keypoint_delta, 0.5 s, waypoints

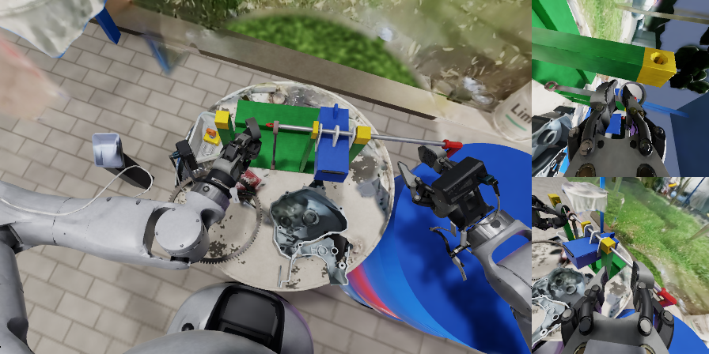R 267 522 189, -52 24 82, 80 -22 56, 41. L -34 586 263, 43 22 88, -2 -97 25, 7. Camera 805, 0 96 28, 100 0 0

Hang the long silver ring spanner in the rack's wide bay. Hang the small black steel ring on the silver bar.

R545540472536474540562491515 L500498506499507498499494502
